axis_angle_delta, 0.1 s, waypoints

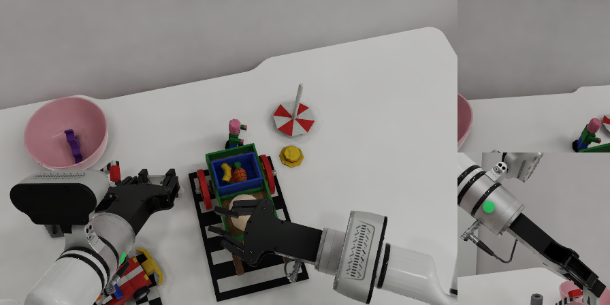R 321 24 188, 54 83 -15, 84 -52 14, 21. L 408 100 188, 70 -43 -58, -35 -90 25, 37. Camera 111 68 804, 45 -11 -89, -25 -97 0

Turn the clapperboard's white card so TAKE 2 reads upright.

right position: 0.1 -0.1 0.0; rotation: -0.23 -0.82 -0.52 0.1; gripper: 2.1
left position: -2.7 0.5 1.6; rotation: -0.64 0.01 -0.77 9.2; gripper: 0.0
